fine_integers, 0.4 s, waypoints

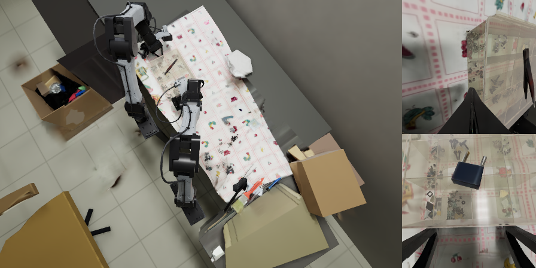R 233 218 29, -1 58 -81, 100 0 -2, 95. L 235 463 33, 16 -51 -85, -1 -86 51, 0. Camera 119 -153 1016, 9 16 -98, 87 -50 0
23302,21809,2947,-18667,-18533,-5826,9502,23454,46286,3255,25958,437,2073,0

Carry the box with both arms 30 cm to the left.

23332,20734,3064,-18852,-18601,-5659,9610,23182,47183,3492,25881,519,2121,0
